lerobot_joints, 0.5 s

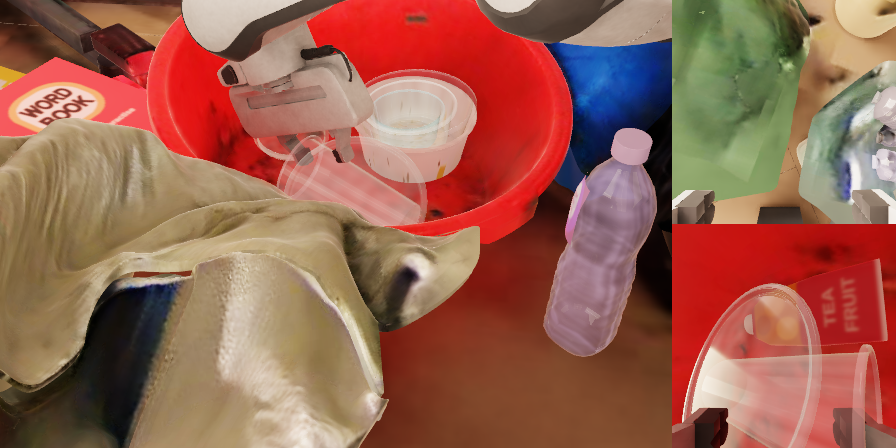R joints -31 74 18 -52 -24 93 -49, 606 -714 121, -51 7 -86, 85 -12 -51, 59. L joints 1 -39 1 -158 -1 121 45, 337 454 464, 4 -2 -100, 2 -100 3, 78. Camera 153 -4 781, 38 -63 -68, -85 -53 1
{"right_j1.pos": -30.9, "right_j2.pos": 74.0, "right_j3.pos": 18.3, "right_j4.pos": -52.4, "right_j5.pos": -24.1, "right_j6.pos": 93.3, "right_j7.pos": -49.3, "right_grip.pos": 76, "left_j1.pos": 0.5, "left_j2.pos": -39.0, "left_j3.pos": 0.7, "left_j4.pos": -157.9, "left_j5.pos": -1.0, "left_j6.pos": 121.1, "left_j7.pos": 45.3, "left_grip.pos": 99}

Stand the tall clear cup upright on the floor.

{"right_j1.pos": -34.2, "right_j2.pos": 62.1, "right_j3.pos": 18.8, "right_j4.pos": -68.8, "right_j5.pos": -23.7, "right_j6.pos": 92.0, "right_j7.pos": -48.9, "right_grip.pos": 70, "left_j1.pos": 0.5, "left_j2.pos": -39.0, "left_j3.pos": 0.7, "left_j4.pos": -157.9, "left_j5.pos": -1.0, "left_j6.pos": 121.1, "left_j7.pos": 45.3, "left_grip.pos": 100}
